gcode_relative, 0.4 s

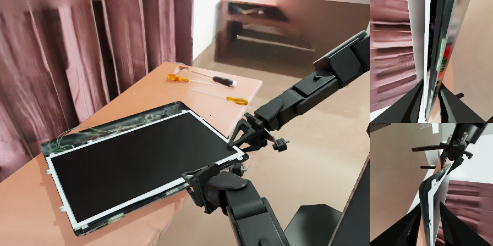R 363 -34 32, 30 88 -37, 13 35 93, 36. L 387 146 26, 92 -11 -37, -36 5 -93, 27. Camera 41 583 573, 52 -65 -56, -78 -63 0

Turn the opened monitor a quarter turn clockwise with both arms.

T1 G91 G1 X5.7 Y-47.5 Z12.4 A0.4 B-0.1 C1.7 S38.1
T2 G91 G1 X0.0 Y0.0 Z0.3 A0.0 B0.0 C0.0 S4.7
